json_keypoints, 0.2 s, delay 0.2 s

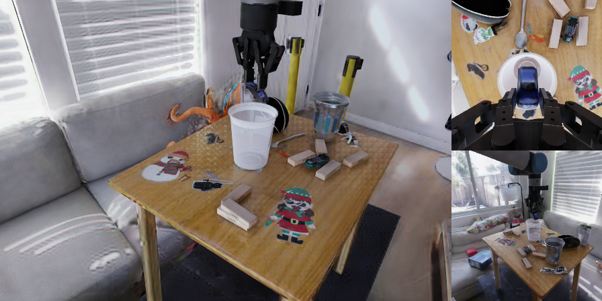R 652 10 216, 0 0 -100, -96 28 0, 30. Camera 336 594 431, 48 -71 -52, -83 -56 0
{"arm": {"points": [652.1, 10.5, 336.3, 675.9, 3.2, 216.3, 627.4, 17.2, 216.4]}}

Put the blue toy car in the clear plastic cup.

{"arm": {"points": [653.1, 10.5, 294.3, 662.4, 7.4, 174.3, 643.1, 13.0, 174.3]}}
